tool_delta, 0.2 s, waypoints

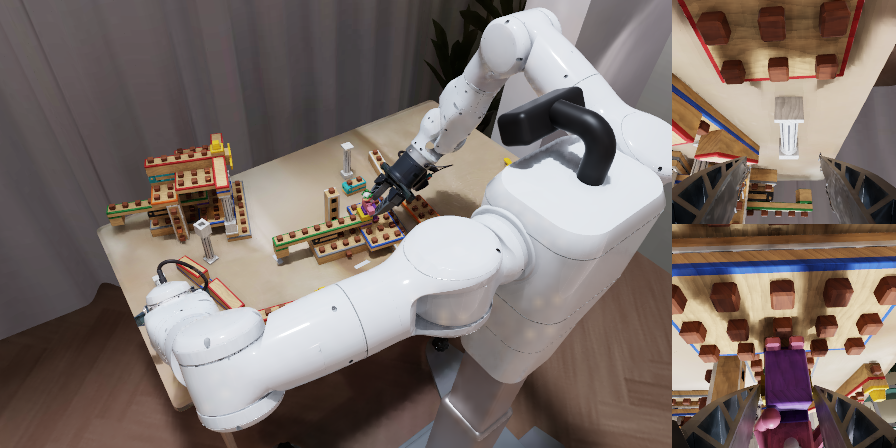R 87 861 900, -64 71 -28, 35 -5 -94, 36. L -354 873 630, -35 71 61, -86 0 -50, 52. Camera 957, 0 71 70, 100 0 0

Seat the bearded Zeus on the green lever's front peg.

R500500500500500500464 L504502510500500500499
